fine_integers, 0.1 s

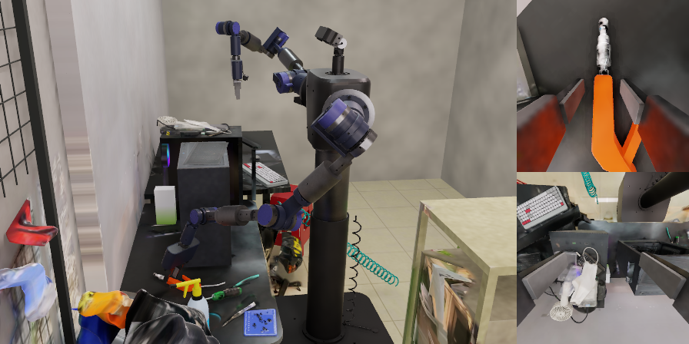R 285 -540 641, -2 2 -100, 1 100 2, 90. L 602 68 33, 37 -17 -91, -64 -76 -12, 45. Camera 431 1775 1091, -10 -93 -34, -99 11 0
28494,-54035,64090,-123,-31171,-371,8964,60154,6769,3267,28520,-10792,6414,4461

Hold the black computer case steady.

28495,-54035,64092,-123,-31172,-372,8964,58898,7328,6506,28531,-10787,6386,3693
